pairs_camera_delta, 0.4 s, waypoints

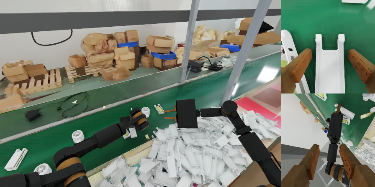R 140 114 718, -92 11 38, -1 95 -31, 26. L -56 212 854, -11 46 88, 98 -11 18, 49. Base. Camera 654, -1 -84 -54

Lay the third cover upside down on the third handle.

R: position x=+0 y=+0 z=+0 grip=+30 | L: grip=-23 | base forward=+0 left=+0 turn_left=+0.0
